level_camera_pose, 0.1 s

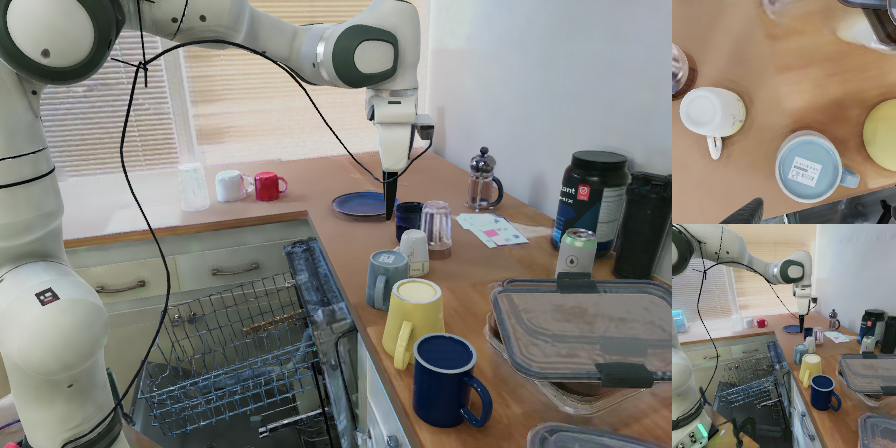R 89 294 793, -1 100 0, -4 0 -100, 82. Camera 494, -1 38 92, 100 3 0
R522573448499600500496500400082

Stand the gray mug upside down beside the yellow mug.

done
